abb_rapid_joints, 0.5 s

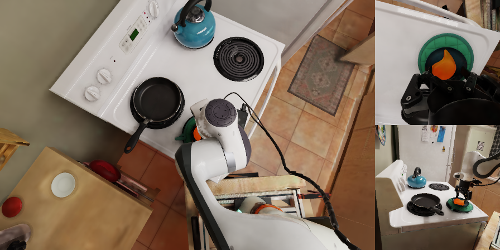R joints -18 -28 52 -153 27 134 -57, 341 211 45, 2 -2 -100, -93 37 -2, 89. Camera 225 300 749, 22 -2 -97, -6 -100 1
MoveAbsJ [-17.7,-27.9,52.4,-152.5,27.3,133.7,-56.9], vmax, fine, tool0;
g_MoveTo 88.9;

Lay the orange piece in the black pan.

MoveAbsJ [-20.4,-24.0,55.7,-152.7,26.6,138.4,-54.6], vmax, fine, tool0;
g_MoveTo 89.2;
